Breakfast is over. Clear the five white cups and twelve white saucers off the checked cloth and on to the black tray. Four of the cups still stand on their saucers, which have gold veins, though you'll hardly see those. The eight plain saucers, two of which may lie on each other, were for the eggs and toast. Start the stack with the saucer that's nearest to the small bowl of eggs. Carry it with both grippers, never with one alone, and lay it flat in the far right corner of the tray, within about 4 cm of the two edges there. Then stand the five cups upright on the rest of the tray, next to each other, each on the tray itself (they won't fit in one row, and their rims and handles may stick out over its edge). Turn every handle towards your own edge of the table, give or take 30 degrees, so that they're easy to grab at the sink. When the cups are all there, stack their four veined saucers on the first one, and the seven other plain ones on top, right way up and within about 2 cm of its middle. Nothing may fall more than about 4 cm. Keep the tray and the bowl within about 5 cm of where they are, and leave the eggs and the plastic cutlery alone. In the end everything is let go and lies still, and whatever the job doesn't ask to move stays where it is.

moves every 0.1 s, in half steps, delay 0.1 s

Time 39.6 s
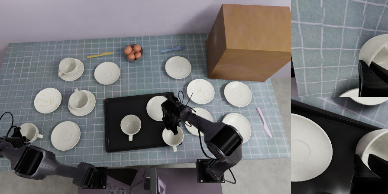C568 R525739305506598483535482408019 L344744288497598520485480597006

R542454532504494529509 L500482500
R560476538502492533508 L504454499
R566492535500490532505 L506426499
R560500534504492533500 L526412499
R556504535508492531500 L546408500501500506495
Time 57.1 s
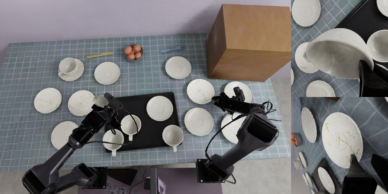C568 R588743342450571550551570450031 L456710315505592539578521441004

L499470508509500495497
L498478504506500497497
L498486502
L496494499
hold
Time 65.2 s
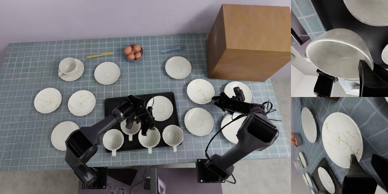C568 R588743342450571550551570450031 L504734302533591475520519596004

L502544498
L502542500
L501534504
L501526504
L501516506
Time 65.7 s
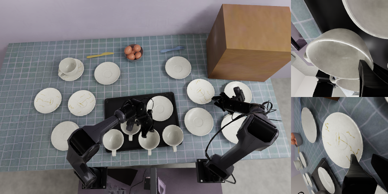C568 R588743342450571550551570450031 L504741301532591474521519596004

L501510506
L501506506502500500517
L499506506502500502517
L501496506500500500512
L501484508
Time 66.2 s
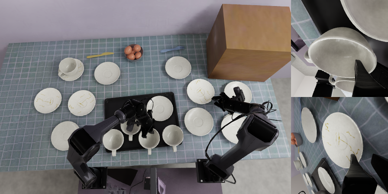C568 R588743342450571550551570450031 L504742301533591475521519596019

L498458514502502500500
L496438518504500501500
L474440533512506498500
L454454547519512494500
L436472556525518493509
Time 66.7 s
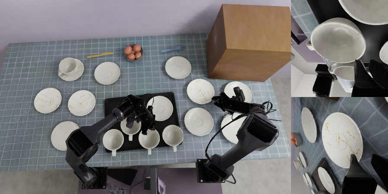C568 R588743342450571550551570450031 L504733304535591477521516596020

L430482560529522494509
L426488557529524496507
L426492557531524498500
L428494557530524500500
L428492559532522500500
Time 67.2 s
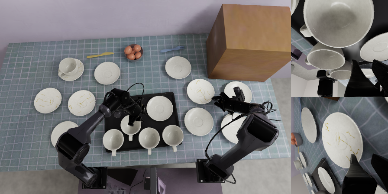C568 R588743342450571550551570450031 L491728316539591488534498594031

L428492559532524502500
L428492561532524502500
L428494561534524504500
L427492563534524504500
L427490565535524507500
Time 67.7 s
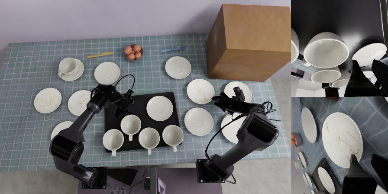C568 R588743342450571550551570450031 L477727327538592499547482587031

L427490565535524509500
L429488568535526510500
L429488568535526510500
L427490567535526512500
L427494567532526514500
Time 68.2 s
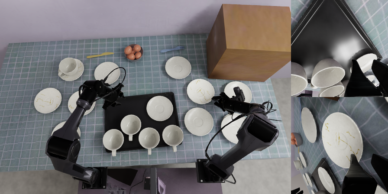C568 R588743342450571550551570450031 L464725338536592511560468573031

L427496567532528516500
L427498567530528518500
L427500567530528520500
L425502567529528522500
L425502567527530524500
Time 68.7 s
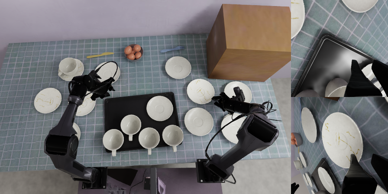C568 R588743342450571550551570450031 L450724350532592522574461555031

L425502567527530524500
L425504565527530526500
L423504565525530525500
L423506565525530527500
L423506565524532529500
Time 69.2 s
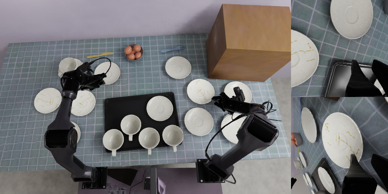C568 R588743342450571550551570450031 L436724362526591531587464533031

L423506565524532529500
L423506565522532531500
L423508565522532531500
L423510565520532533500
L423512563520532533500
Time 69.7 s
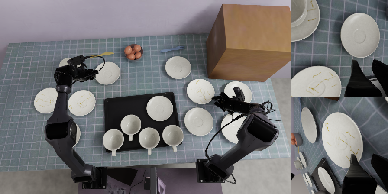C568 R588743342450571550551570450031 L422725373519590539597476509031

L421512563520532535500
L421514563520532535500
L423514563518530535500
L446510544513522526500
L451510538511520524500
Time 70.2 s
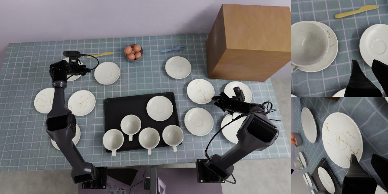C568 R588743342450571550551570450031 L409729385511588546599494486031

L453510536511518524500
L453510536511518524500
L456510533509516521500
L460508529510514519500
L464506526508510517500
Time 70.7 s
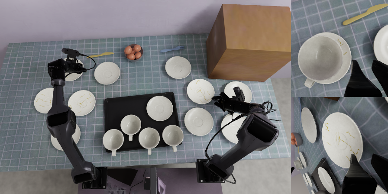C568 R588743342450571550551570450031 L402731390508587549597506475031

L469506522508508517500
L471504521506508515500
L476502517506506513500
L476502515505506511500
L476504515504506513500
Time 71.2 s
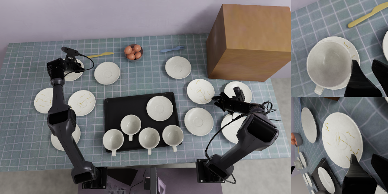C568 R588743342450571550551570450031 L399732393505586551595512470031

L474504515504506513500
L478504511505504511500
L483502508503504508500
L485500508503502506500
L487500506503502506500
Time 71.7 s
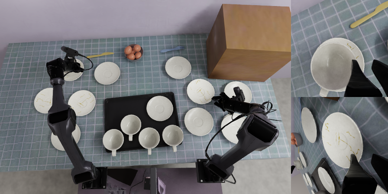C568 R588743342450571550551570450031 L397733395504585552593515467031

L487500504503500506500
L487500504503500506500
L489500505
L494500501
hold
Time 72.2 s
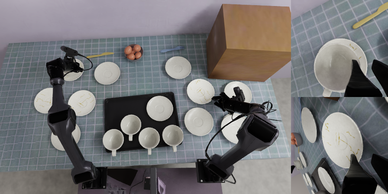C568 R588743342450571550551570450031 L395733395502585553593518467031

hold
hold
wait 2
L498506502
L496514501
L494526503
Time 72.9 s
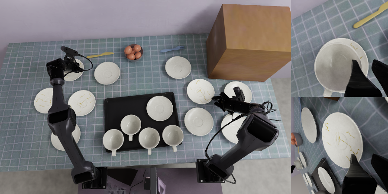C568 R588743342450571550551570450031 L395734395501585553593519467031

L491536505
L491538505
L496542503
L498536504
L499528504
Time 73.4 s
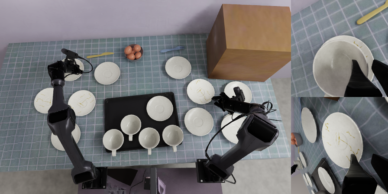C568 R588743342450571550551570450031 L393739396500585553592520467031

L502518502
L502512502
L504508501499500496469
L504508501499500496469
L504506501498500498484
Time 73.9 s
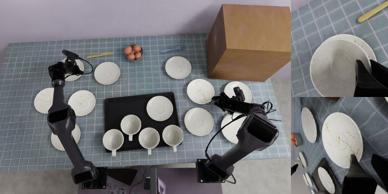C568 R588743342450571550551570450031 L393741396501585553592520467012

L504508501498500498494
L504508501499500496494
L504508501498500498494
L504508499
L504508497
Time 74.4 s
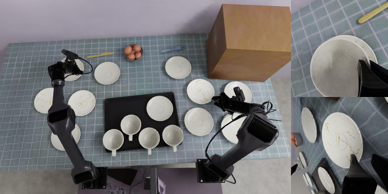C568 R588743342450571550551570450031 L392741397501584554592520467007

L504508499
L504508499
L504496499
L504484499
L504460497500500498494
L504436497
L514418488500494500494
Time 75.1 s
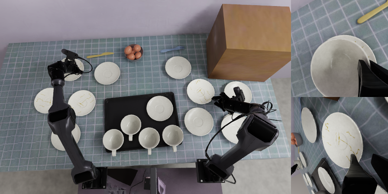C568 R588743342450571550551570450031 L393741396502585552592518466007

L522400483504490501494
L534404472506484503494
L543410461507480505494
L548426454507476505494
L548436456509476507494
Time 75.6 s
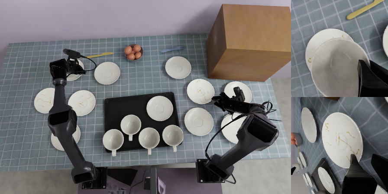C568 R588743342450571550551570450031 L401734388500590544596513474007

L545438459511476507494
L543438459513478506494
L543438459515478506494
L545442459515478506494
L549444460515480506494
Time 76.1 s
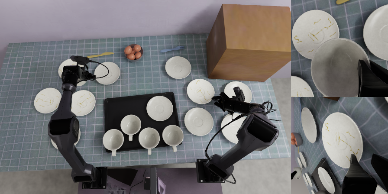C568 R588743342450571550551570450031 L413732375492592539598513489007

L549448460516480504494
L549452460518482504494
L549454460518482504494
L549456460518484504494
L551458460518484504494
